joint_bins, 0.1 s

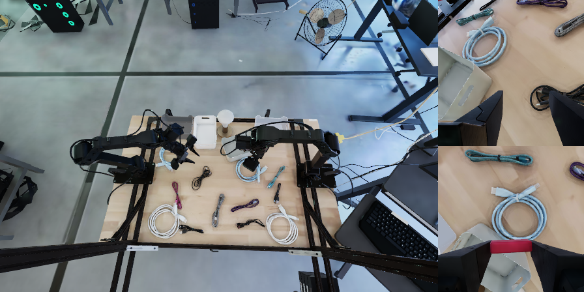R joints -5 100 90 -83 3 28, 41 -156 172, 4 -5 -100, -83 55 -6, 50. L joints 21 62 41 -23 27 57, 33 144 175, -20 -74 -64, -72 56 -41, 38. Camera -301 17 1027, 43 1 -90, 2 -100 -1

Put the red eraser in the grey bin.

121 134 133 129 130 133 30 130 137 135 124 130 138 120
